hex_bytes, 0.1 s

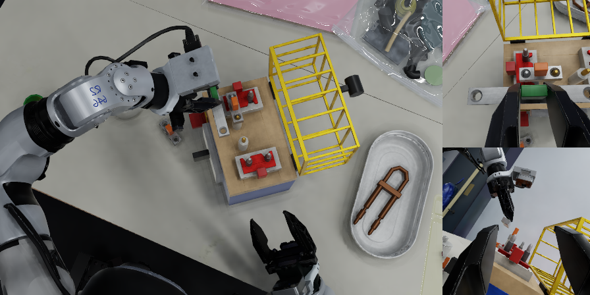R 72 781 95, -46 -56 69, 85 -49 16, 49. L -11 745 277, 71 67 20, 25 2 -97, 20. Camera 940, 0 97 26, 100 0 0

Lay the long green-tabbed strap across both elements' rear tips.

8008008008008008006178E083879580A7FD807FFF
